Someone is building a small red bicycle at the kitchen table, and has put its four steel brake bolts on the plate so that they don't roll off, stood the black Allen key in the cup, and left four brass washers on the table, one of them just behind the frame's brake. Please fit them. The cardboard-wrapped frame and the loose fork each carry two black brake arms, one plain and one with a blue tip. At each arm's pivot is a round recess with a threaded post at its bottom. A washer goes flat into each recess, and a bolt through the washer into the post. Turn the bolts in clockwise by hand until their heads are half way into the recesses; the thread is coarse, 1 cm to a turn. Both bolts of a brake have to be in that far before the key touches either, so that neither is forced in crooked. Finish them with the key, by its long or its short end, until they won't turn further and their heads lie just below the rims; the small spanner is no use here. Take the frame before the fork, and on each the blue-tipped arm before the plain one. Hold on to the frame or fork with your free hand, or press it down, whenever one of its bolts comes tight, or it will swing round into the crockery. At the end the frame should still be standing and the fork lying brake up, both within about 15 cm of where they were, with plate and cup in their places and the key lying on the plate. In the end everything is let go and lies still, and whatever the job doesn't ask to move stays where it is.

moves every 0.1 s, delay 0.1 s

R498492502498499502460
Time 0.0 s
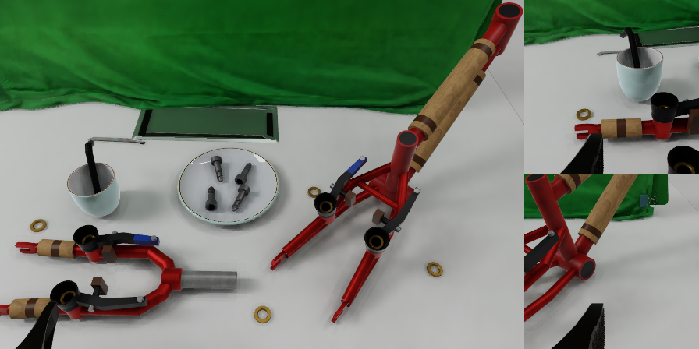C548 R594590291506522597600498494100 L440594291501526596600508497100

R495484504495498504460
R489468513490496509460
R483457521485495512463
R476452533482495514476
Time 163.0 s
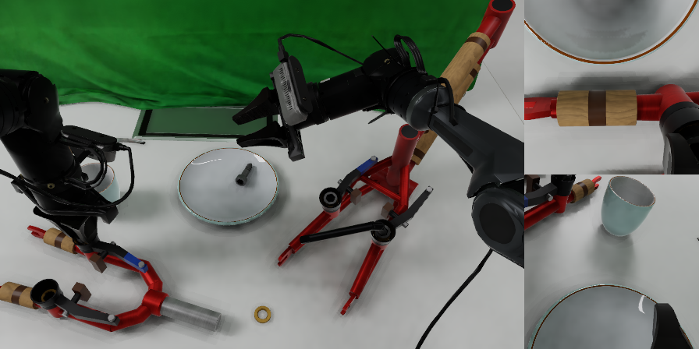C548 R498593361410544497480466592034 L445614325499600495594499466020

L500504498498499500495
L500505498498520499507
L500506498498540499500
L500505498499555498500
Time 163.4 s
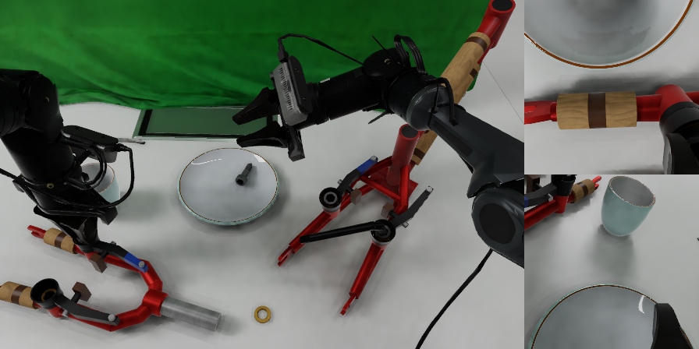C548 R498593361410544497480466592034 L445614325499600495590498457020

L500505497499561498500
L500505497499562498500
L499504497499563498500
L499504497499563498500
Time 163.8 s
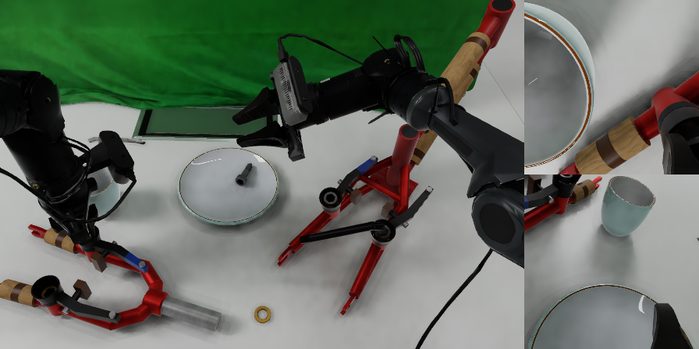C548 R498593361410544497480466592034 L445614326499600495546496411020

L499504497499564498500
L499504496499564498500
L499505496499564499500
L499502497499544499500
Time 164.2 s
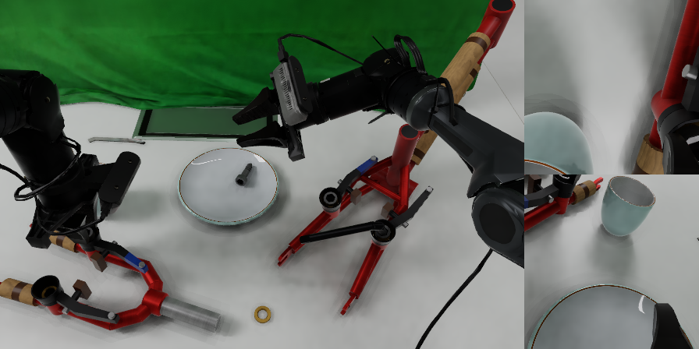C548 R498593361410544497480466592034 L445614326499600496479496402020

L499500497500524500500
L499499497500510500514
L499498497500505500513
L499498497500503500506
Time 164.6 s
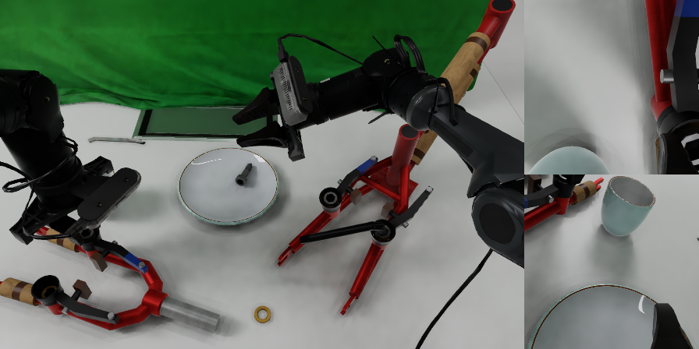C548 R498593361410544497480466592034 L445614326499600496453496412029

L499497497
L499498498
L499498498
L499498498
L499498498
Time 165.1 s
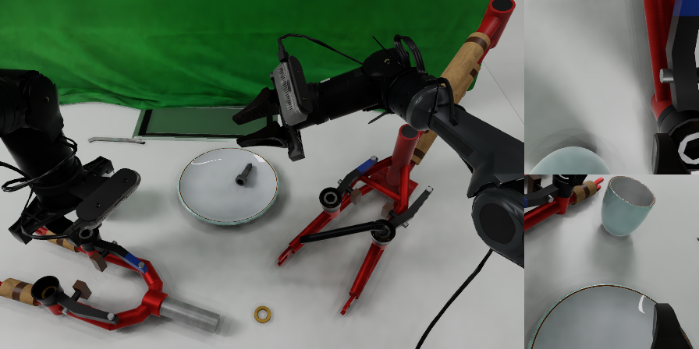C548 R498593361410544497480466592034 L445614326499600497452497412032

L500498498
L500498498
L500498499
hold
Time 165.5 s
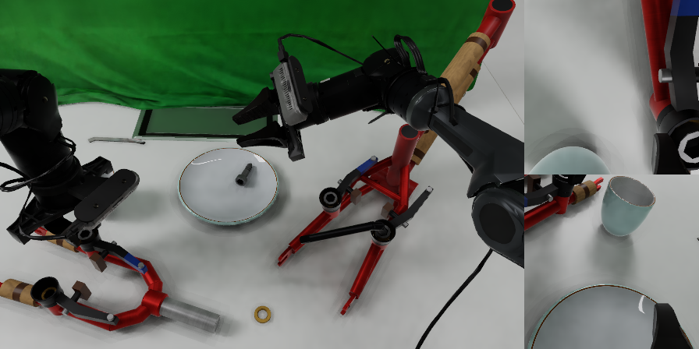C548 R498593361410544497480466592034 L445613326499600497451497413032

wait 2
L500498499501500500500
L500496499
L502492500503499499505
L504489501504499499505
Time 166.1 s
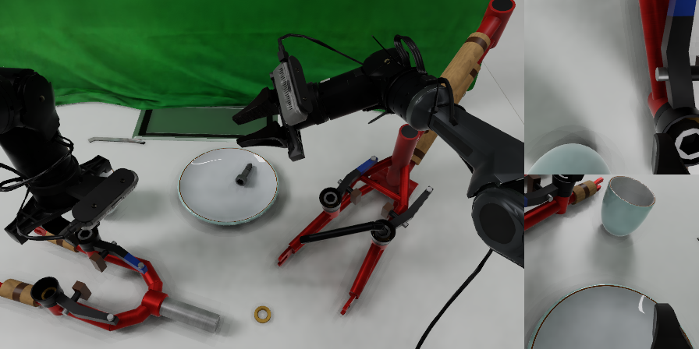C548 R498593361410544497480466592034 L445612325499600498451498413033

L521491501505498494500
L537494501506497489500
L560499498505494482500
L575502496505492477500
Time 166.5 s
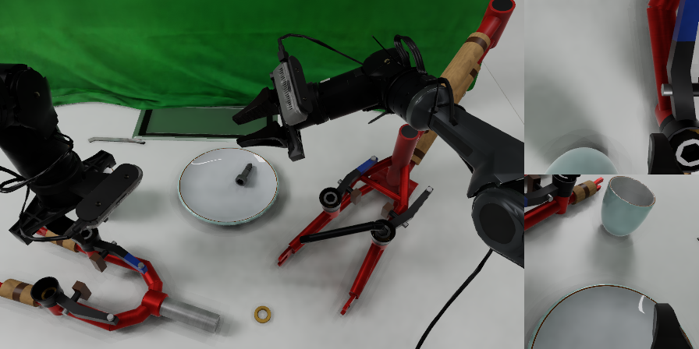C548 R498593361410544497480466592034 L451610325506600502453505412037

L583506488501488475500
L585509483498485474500
L583512474494480474500
L580514468491477474500
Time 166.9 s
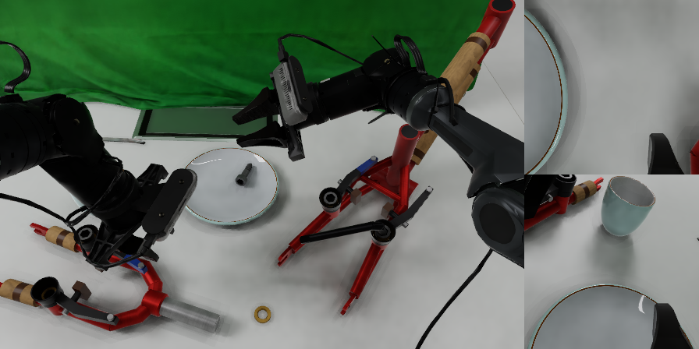C548 R498593361410544497480466592034 L477613320531595505466516407037

L571516463487472477500
L563518461484468480500
L544515469486471486500
L529511478489476490500
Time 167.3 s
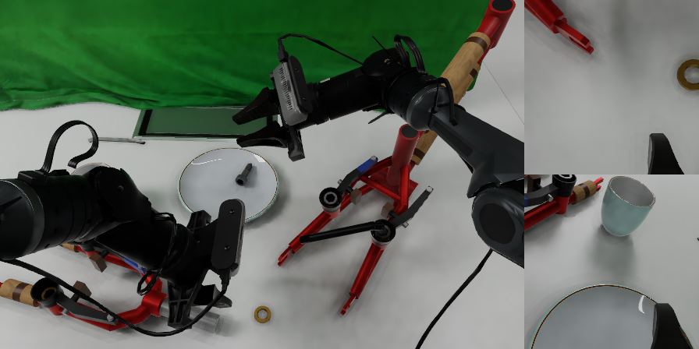C548 R498593361410544497480466592034 L500619306551586504497506400037

L515505491494485495500
L508501498497492497500
L504499501499496499500
L503499501
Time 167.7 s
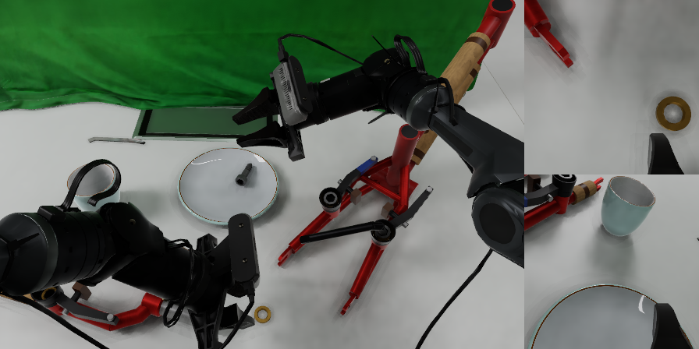C548 R498593361410544497480466592034 L504621302555583507513499401037

L503500501
L502500501
hold
hold
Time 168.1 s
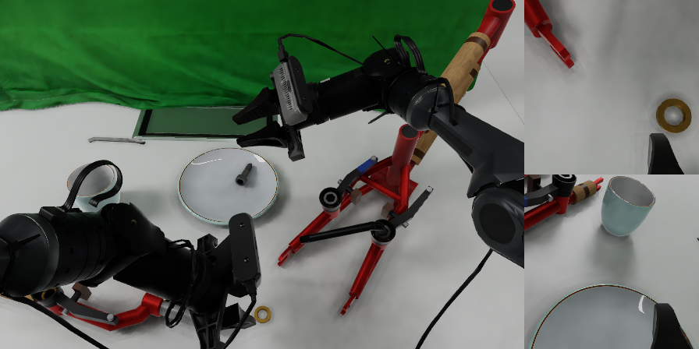C548 R498593361410544497480466592034 L505621302555583507514499401037

hold
hold
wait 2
L503503501
L506506501
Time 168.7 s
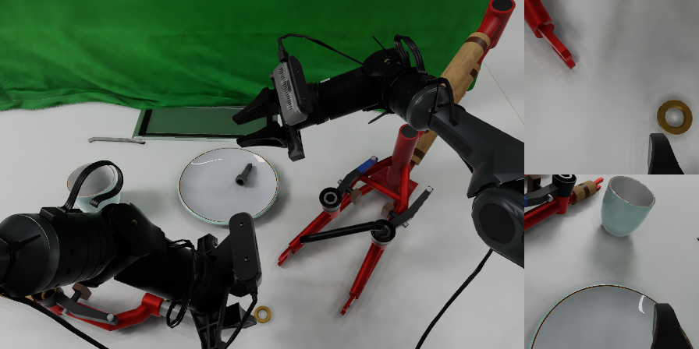C548 R498593361410544497480466592034 L505621302555583507515499401037

L510513502
L514519503
L514520504
L513518505
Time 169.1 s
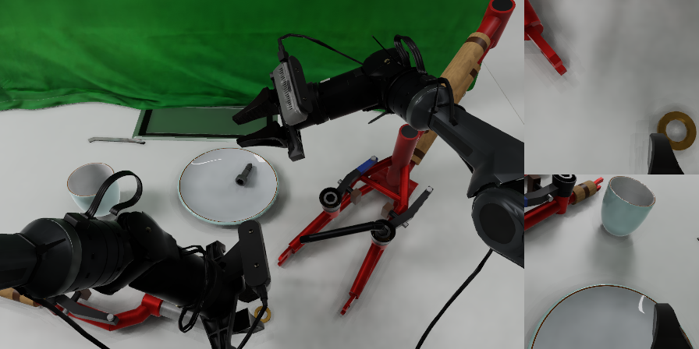C548 R498593361410544497480466592034 L508625302555583507516498401037

L510513505
L507509504
L504505503
L502504502
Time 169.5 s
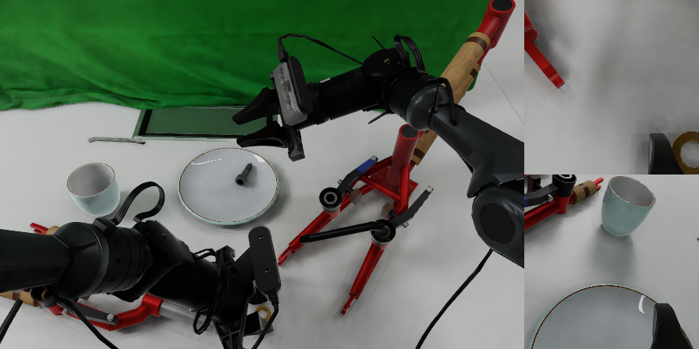C548 R498593361410544497480466592034 L511629303556583508516498401037

L501504501
L500504501
L500504501
L500504501
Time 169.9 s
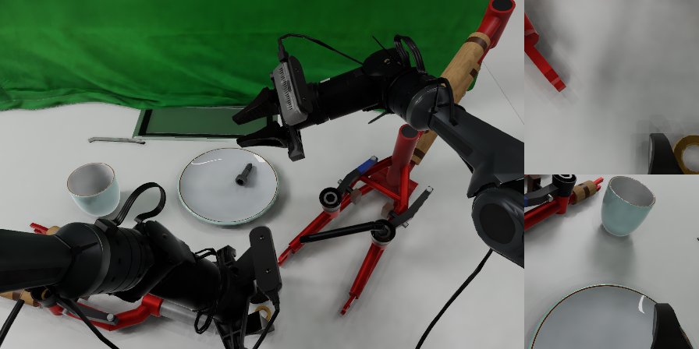C548 R498593361410544497480466592034 L511629303556582508516499401037

L500504500
L500504500
L500503500
L499503499
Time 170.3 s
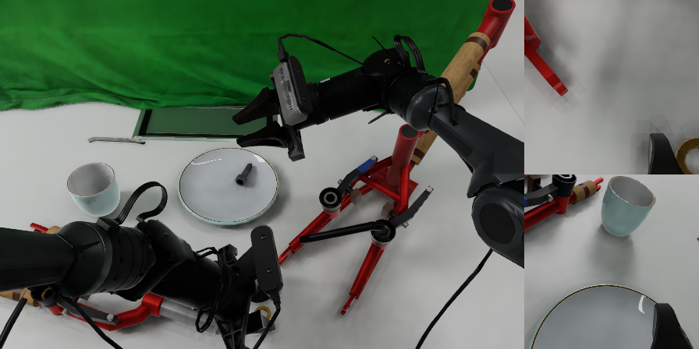C548 R498593361410544497480466592034 L512629304556582508515499401037

L499501499
L499500499
hold
hold
L499500499500500500482
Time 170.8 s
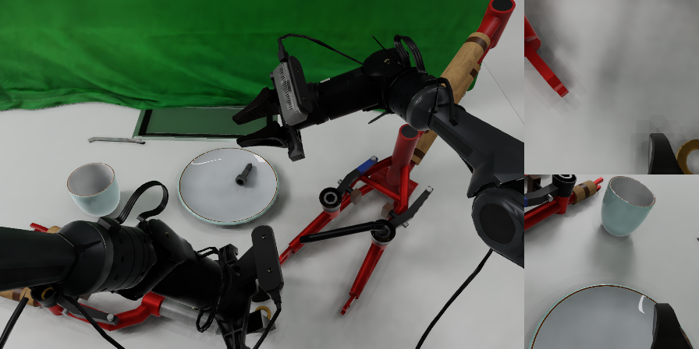C548 R498593361410544497480466592034 L512629304556583508515499401037

L499500499500500500482
L499500498499500500491
L499500498
L499500498
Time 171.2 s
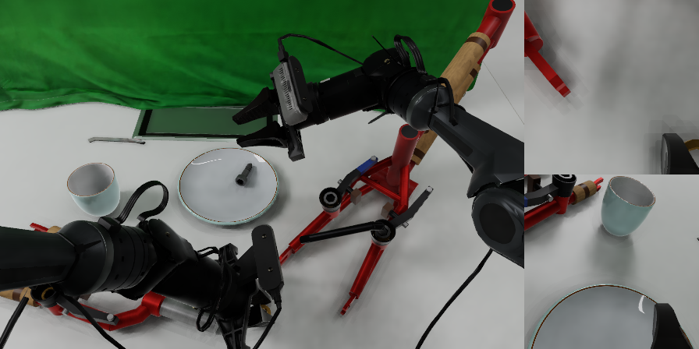C548 R498593361410544497480466592034 L512629304556583508515500401023

L499500498
L498496498500500500506
L497493498
L494485498500501500500
L491476499501502500500
L477468504504508502500
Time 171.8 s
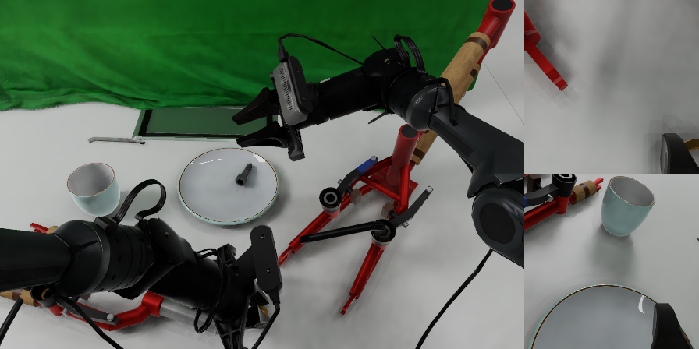C548 R498593361410544497480466592034 L510628303554584508515499401023

L464464510508514504500
L444465514511519510500
L429467515512522515500
L419471511510520520500
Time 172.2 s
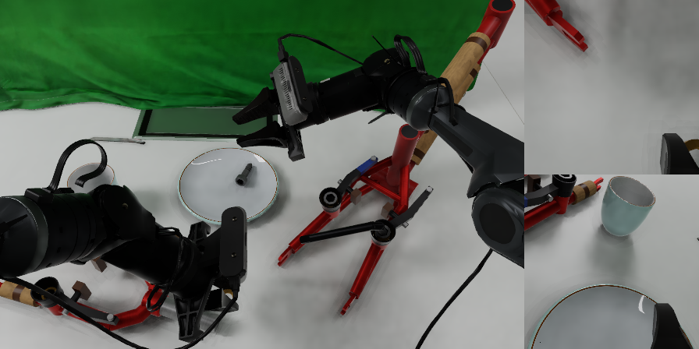C548 R498593361410544497480466592034 L496619306549587506500507400023

L415475507508518522500
L414476501506515523500
L414477498504512524500
L418476493502509524500
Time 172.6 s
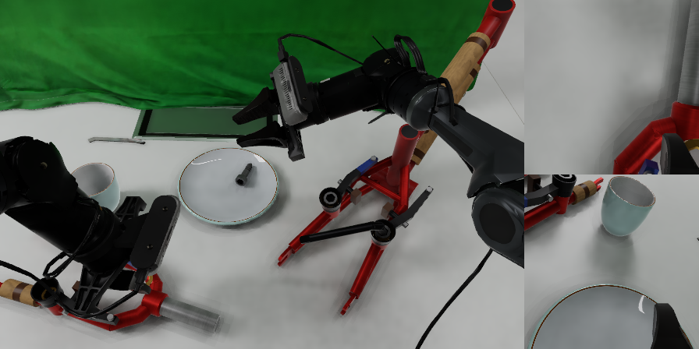C548 R498593361410544497480466592034 L468613308527596505479511403023

L421475491500506523500
L439478491500504518500
L455481492500502513500
L476486496501501507500
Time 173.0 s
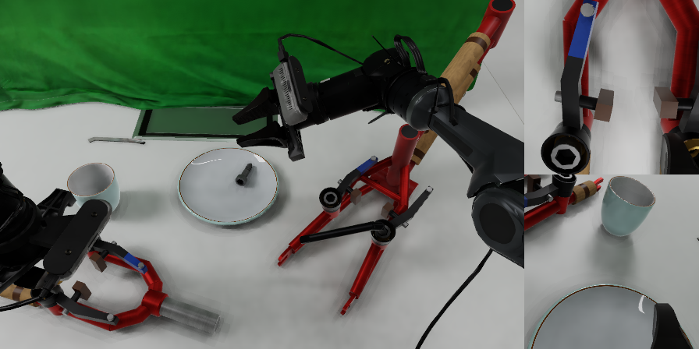C548 R498593361410544497480466592034 L444607305504600502472503404023

L489490499501501503500
L496492501
L498492501
L499493501
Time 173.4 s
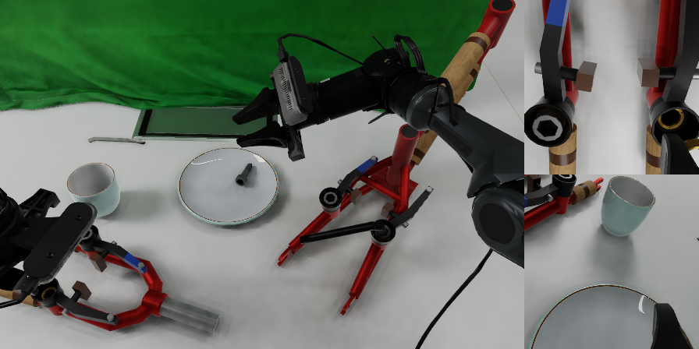C548 R498593361410544497480466592034 L440606304500600502471501404023

L499493501
L499494501
L499496501
hold
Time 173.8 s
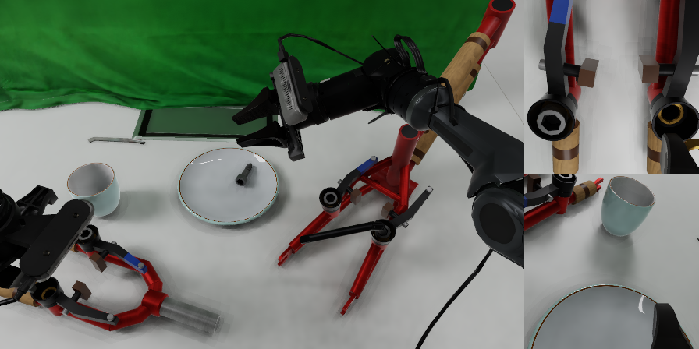C548 R498593361410544497480466592034 L440604304500600503470503405023

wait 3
L500506500
L500511500498500500500
L501520500496500500500
L501528499495500500500
L500527499496500500500
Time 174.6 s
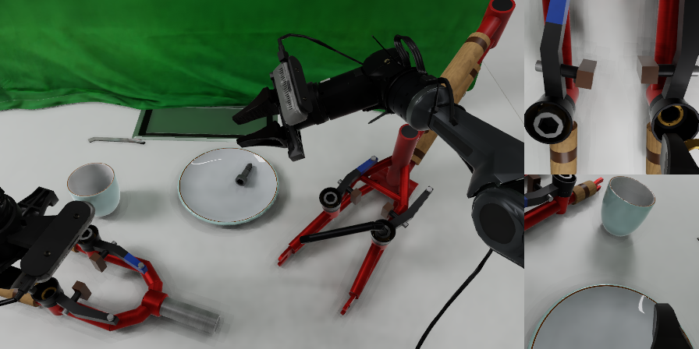C548 R498593361410544497480466592034 L440606304500600501470501405023

L500523500
L500517500
L501513500
L501510499
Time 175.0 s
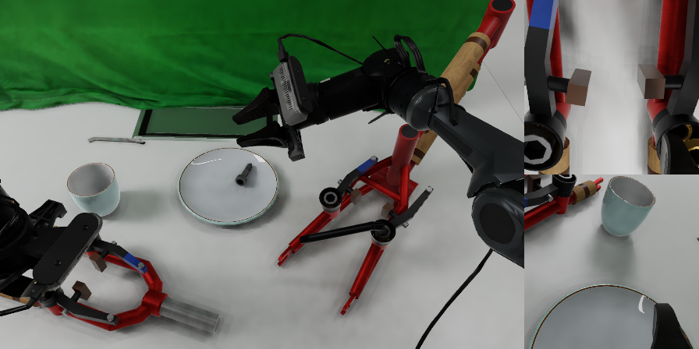C548 R498593361410544497480466592034 L440612304500600499470498405023

L501508499
L500507499
L500507499
L500507499
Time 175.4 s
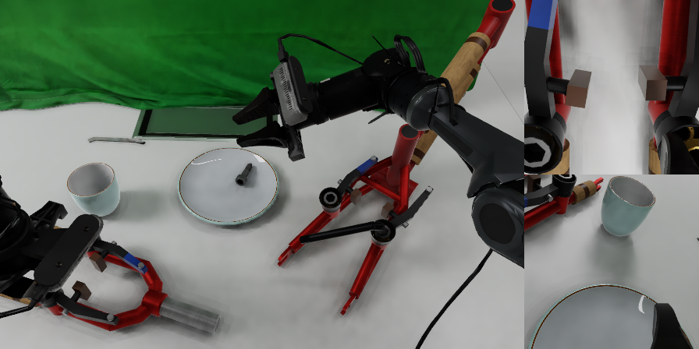C548 R498593361410544497480466592034 L440612304500600499470499405023

L501506499
L501503500
hold
hold
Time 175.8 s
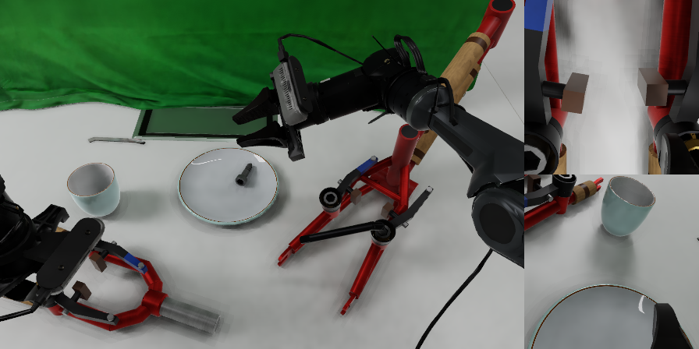C548 R498593361410544497480466592034 L440614304500600498470498405023

L501501500
L503501499
L503501499
L503501499
L503501499500500500514
L503501499500500500509
L502501499
hold
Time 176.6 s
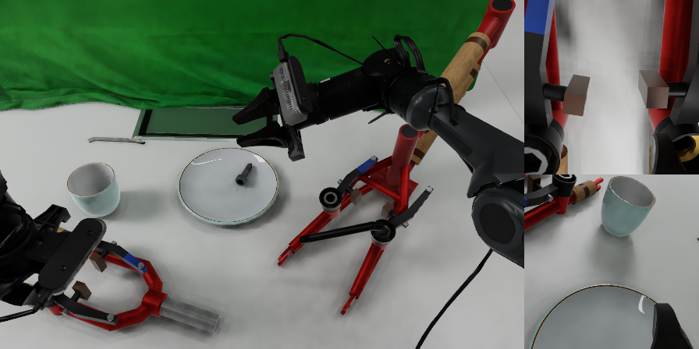C548 R498593361410544497480466592034 L440614304499600498470498405033

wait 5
L501497499
L500494499
L499484499501500500500
L498473501503500500500
L496469502504500500500
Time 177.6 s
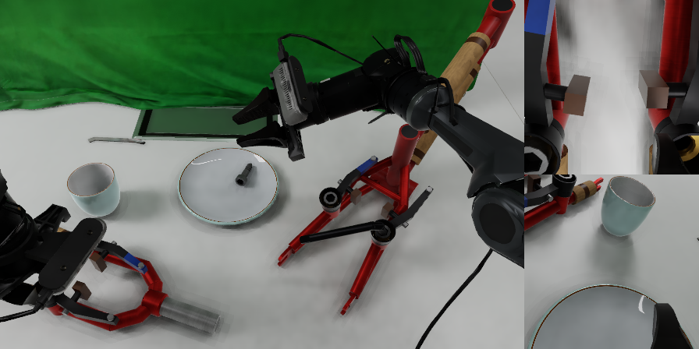C548 R498593361410544497480466592034 L440613304499600499470499405032

L495470503505500500500
L495479502503500500500
L496485501
L497489501
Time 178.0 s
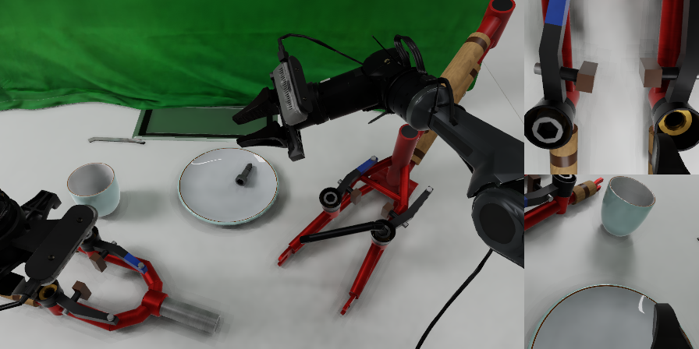C548 R498593361410544497480466592034 L440607304499600502470502405032

L497490501
L497490501
L497490501
L498493501
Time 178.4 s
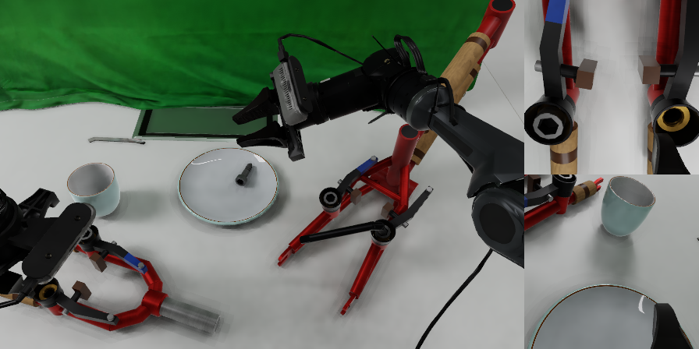C548 R498593361410544497480466592034 L440606304499600502470502405032

L499496500
hold
hold
hold
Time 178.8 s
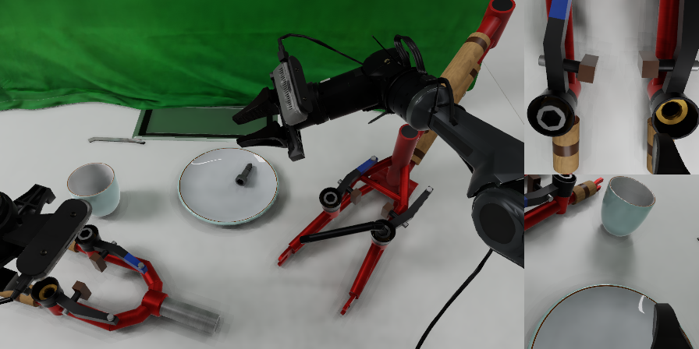C548 R498593361410544497480466592034 L439604304499600503470503405032

hold
R504493502502501501500 L506503510503496499500
R509486505503502501500 L512506520506492497500
R521468511506505502500 L526512542513482492500
R531454517509508503500 L541517561519474488500
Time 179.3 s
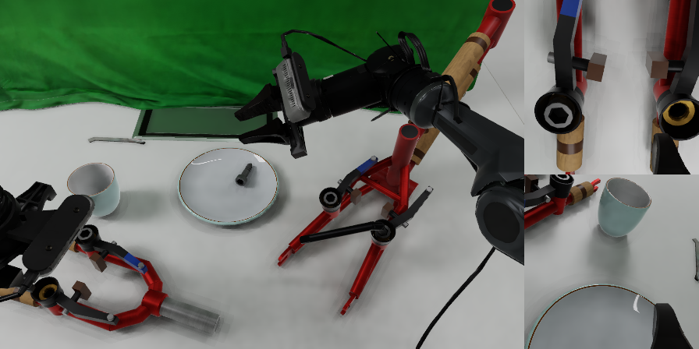C548 R500591361410544499482464591034 L441605307500600506475506403032

R541441518512510503500 L552517572522467483500
R546434517513511503500 L558514575523464479500
R547436514513511503500 L563510572522462474500
R545439511513511503500 L566507570522461469500
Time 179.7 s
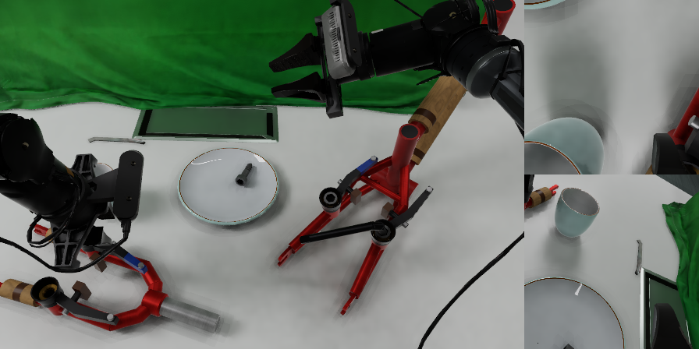C548 R513571368409539514492451587034 L457611328510595530511528405032

R535454506510508502500 L570506564519459463500
R524467503507506501500 L572506560518458459500
R512483501504503500500 L570512550515457455500
R504493501 L567517541512458453500
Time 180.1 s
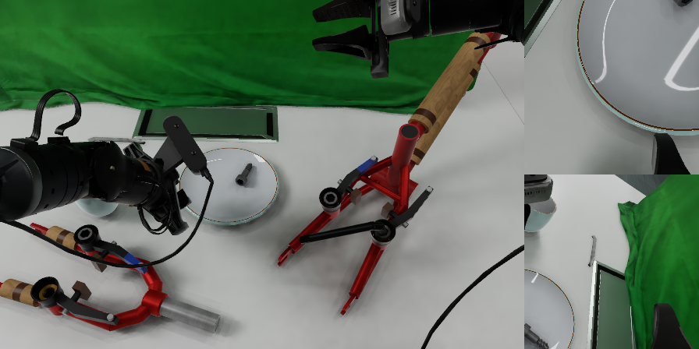C548 R524556370410535526501442581034 L479615348524580556562531428032

R501498500 L552517527509466460500
L538514517507474467500
L520506510505485481500
L509501506503492490500
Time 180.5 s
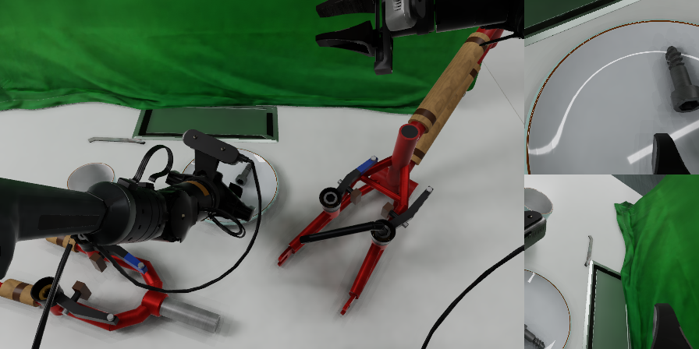C548 R525554370410535527501441581034 L496622356529564571591505459032

L503498504503497495500
L502498503502498497500
L502498502502499498500
L502499502
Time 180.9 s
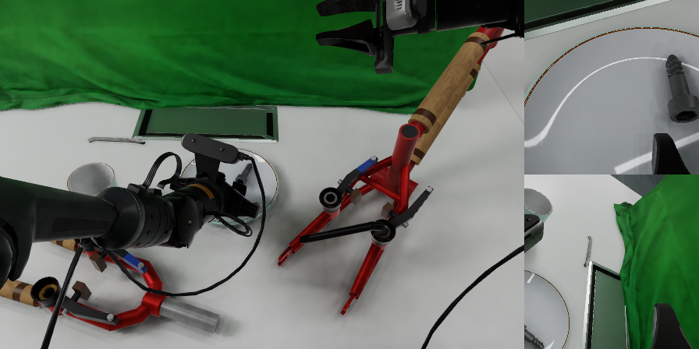C548 R525554370410535527501441581034 L497622357529561573593500463032

L502499501
hold
hold
hold
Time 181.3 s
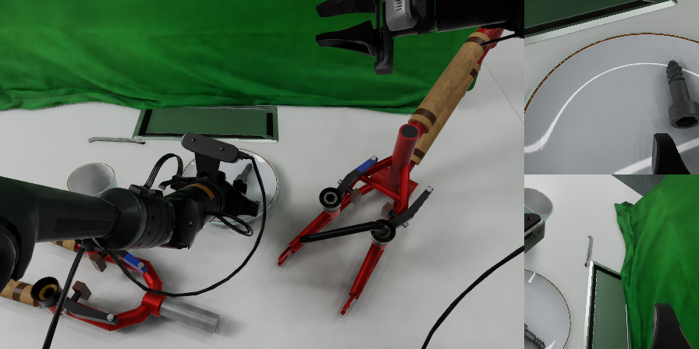C548 R525554370410535527501441581034 L497622357529560575593500464032

hold
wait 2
L501502502
L503503505
L506506510500499500500
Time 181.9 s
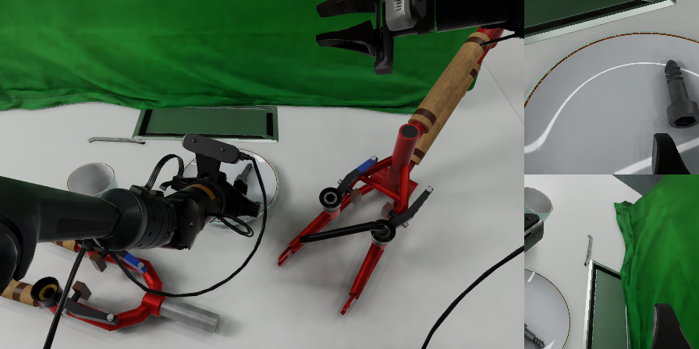C548 R525554370410535527501441581034 L497622357529560574593500463032

L509506516
L509507517501498500500
L508507517
L506506513
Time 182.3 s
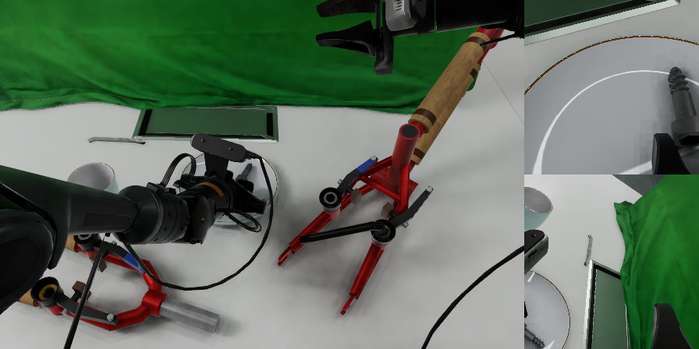C548 R525554370410535527501441581034 L500626361528560575593500464032

L504503510
L502500506
L501499504
L500499502
